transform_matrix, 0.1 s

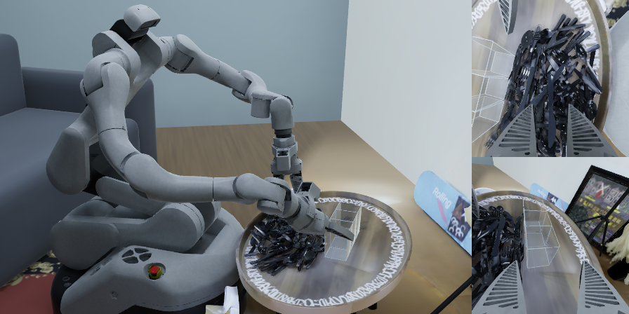R 636 -39 110, 37 69 -63, 93 -30 22, 114. L 464 124 108, 13 -8 -99, -98 -17 -12, 61. Base. Camera 840 -1507 889, -31 89 -34, 94 33 0
right matrix: 0.031 0.928 0.370 0.636 0.665 -0.296 0.686 -0.039 0.746 0.225 -0.627 0.110; gripper: 0.114
left matrix: 0.164 -0.978 0.131 0.464 -0.982 -0.175 -0.077 0.124 0.098 -0.116 -0.988 0.108; gripper: 0.061
base: 0.000 0.000 0.000

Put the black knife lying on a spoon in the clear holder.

right matrix: 0.033 0.928 0.371 0.636 0.665 -0.298 0.685 -0.040 0.746 0.224 -0.627 0.110; gripper: 0.113
left matrix: 0.164 -0.978 0.131 0.465 -0.982 -0.175 -0.077 0.124 0.098 -0.116 -0.988 0.108; gripper: 0.055
